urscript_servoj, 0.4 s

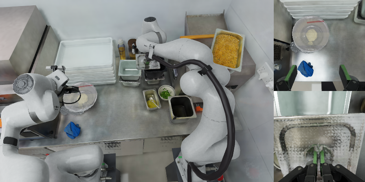R joints -1 33 24 -82 -13 111 -62, 670 -104 234, -2 0 -100, 100 -3 -2, 9. L joints 6 -62 7 -160 2 126 11, 345 376 395, 47 1 -89, 0 -100 -1, 91. Camera -123 23 1099, 53 -3 -85, -8 -100 -2
servoj([-0.0233, 0.5708, 0.4229, -1.4321, -0.2279, 1.9314, -1.0835]) # right
rq_move(231) # right
servoj([0.1040, -1.0861, 0.1239, -2.7980, 0.0414, 2.1919, 0.1985]) # left
rq_move(0) # left

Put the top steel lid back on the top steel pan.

servoj([0.1477, 0.6654, 0.4073, -1.2935, -0.2520, 1.9054, -0.8749]) # right
rq_move(255) # right
